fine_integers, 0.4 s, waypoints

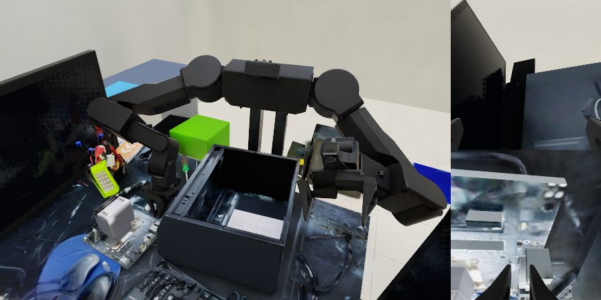R 414 -266 53, 38 0 -93, 10 99 4, 15. L 539 217 333, 96 -2 -28, -10 -95 -29, 99. Base. Camera 959 138 744, -79 -25 -56, -31 95 0
41438,-26564,5316,1506,27498,239,1456,53895,21722,33321,-23513,3920,-17656,9935,0,0,0

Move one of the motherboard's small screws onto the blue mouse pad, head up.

41293,-26802,4207,1606,27575,220,1500,53890,21715,33312,-23514,3932,-17646,9917,0,0,-5
